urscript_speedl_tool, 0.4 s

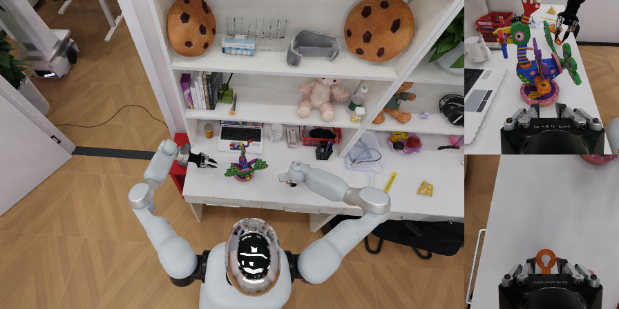R 327 1369 594, 5 96 27, -17 -26 95, 36. L -108 1301 671, 83 55 -2, -1 -1 -100, 28. Camera 1442, -1 87 49, 100 1 0

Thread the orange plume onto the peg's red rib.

speedl(in_tool([0.092, 0.005, -0.032, -0.30, -0.23, -0.56]), a=5) # right
rq_move(255) # right
speedl(in_tool([0.000, 0.000, 0.000, 0.00, 0.00, 0.00]), a=5) # left
rq_move(185) # left
